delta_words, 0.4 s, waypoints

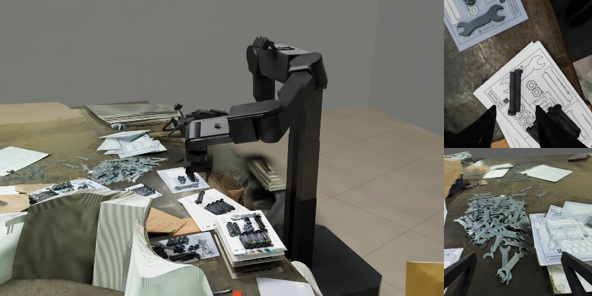R -245 688 2091, -89 33 -33, -34 3 94, 99. L -78 706 1611, 4 94 34, 100 -2 -6, 45. Camera 808, 0 34 94, 100 0 0

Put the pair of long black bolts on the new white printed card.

R right 0 tipaway 0 L left 2 up 21 away 2 tipleft 1 open 1
